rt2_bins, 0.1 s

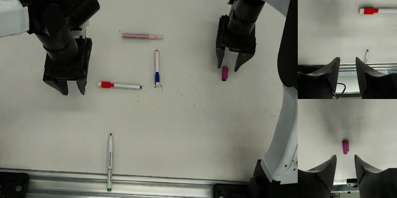R 342 -255 45, -1 0 -100, -14 -99 0, 40. L 217 117 106, 9 -2 -100, 1 -100 2, 38. Camera -99 -65 704, 44 2 -90, 5 -100 1

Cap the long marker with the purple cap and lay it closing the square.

0 128 128 128 128 128 128 137 113 118 122 129 131 127 144
